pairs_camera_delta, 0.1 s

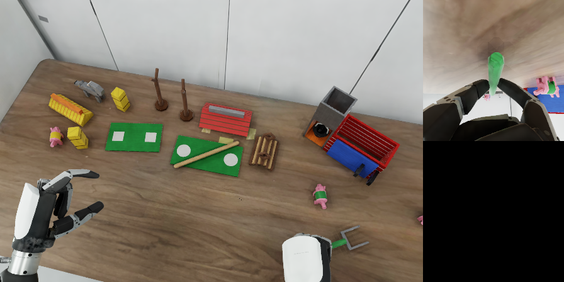R 240 252 702, 72 5 69, -35 -83 43, 10, tips -6 141 175, -4 170 170, -12 129 110, -34 125 105, -51 127 109. L -223 97 594, 92 -15 37, -2 -95 -32, 51, tips 56 119 171, 51 191 164, 41 132 105, 62 129 97, 78 128 96. Camera 764, 0 -48 -88

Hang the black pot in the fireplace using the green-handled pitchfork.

R: position x=-2 y=+6 z=+2 rotation rx=-0.4 ry=-1.9 rz=+2.1 grip=-10 thumb thumb_x=+0 thumb_y=-1 thumb_z=+0 index index_x=+0 index_y=+0 index_z=+0 | L: position x=+0 y=+0 z=+0 rotation rx=+0.0 ry=-0.1 rz=+0.0 grip=-1 thumb thumb_x=+0 thumb_y=-1 thumb_z=+0 index index_x=+0 index_y=+0 index_z=+0
